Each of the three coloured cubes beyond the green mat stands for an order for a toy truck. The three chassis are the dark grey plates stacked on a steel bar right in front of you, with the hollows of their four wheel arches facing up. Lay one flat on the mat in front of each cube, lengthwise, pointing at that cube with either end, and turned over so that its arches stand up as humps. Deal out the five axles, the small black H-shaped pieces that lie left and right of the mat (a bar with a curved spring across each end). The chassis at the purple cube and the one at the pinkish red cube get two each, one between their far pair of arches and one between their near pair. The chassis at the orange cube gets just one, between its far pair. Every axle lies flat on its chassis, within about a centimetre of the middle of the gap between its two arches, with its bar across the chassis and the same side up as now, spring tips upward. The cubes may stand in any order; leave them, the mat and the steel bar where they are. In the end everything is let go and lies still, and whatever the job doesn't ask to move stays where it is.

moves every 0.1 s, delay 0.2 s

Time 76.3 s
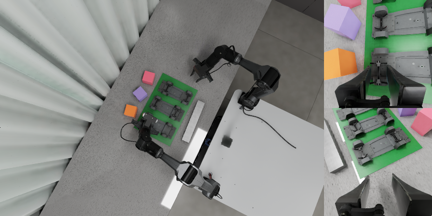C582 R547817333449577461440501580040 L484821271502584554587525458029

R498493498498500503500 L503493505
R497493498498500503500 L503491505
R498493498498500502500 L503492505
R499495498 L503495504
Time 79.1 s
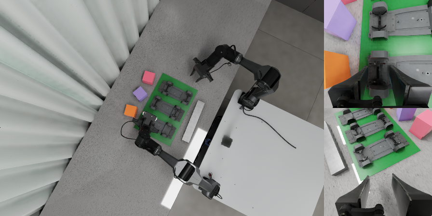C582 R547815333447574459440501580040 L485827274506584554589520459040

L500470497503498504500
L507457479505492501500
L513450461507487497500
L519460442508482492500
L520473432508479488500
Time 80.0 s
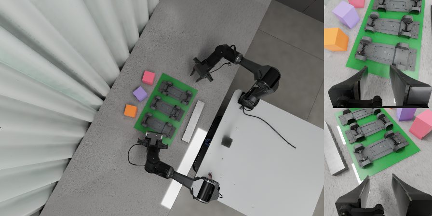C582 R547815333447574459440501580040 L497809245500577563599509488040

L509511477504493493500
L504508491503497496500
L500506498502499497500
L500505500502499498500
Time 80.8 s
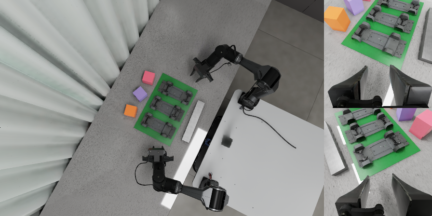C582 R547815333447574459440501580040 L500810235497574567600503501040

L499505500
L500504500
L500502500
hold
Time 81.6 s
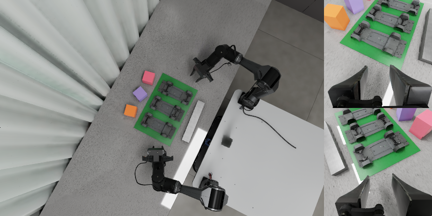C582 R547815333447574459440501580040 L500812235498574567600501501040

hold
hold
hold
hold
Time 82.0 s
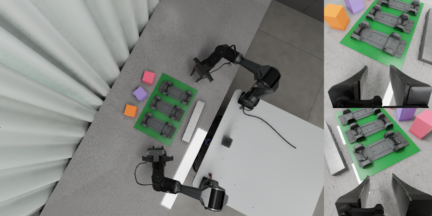C582 R547815333447574459440501580040 L500812235498574567600501501040

hold
hold
hold
hold
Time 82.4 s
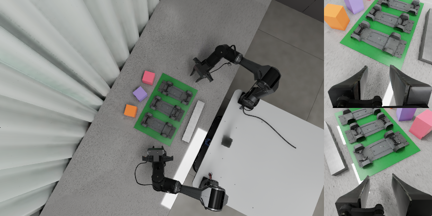C582 R547815333447574459440501580040 L500812235498574567600501501040

hold
hold
hold
hold
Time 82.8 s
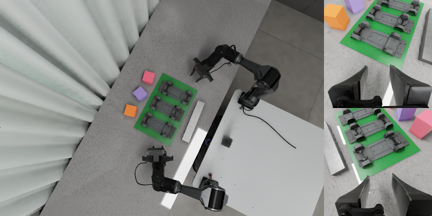C582 R547815333447574459440501580040 L500812235498574567600501501040

done
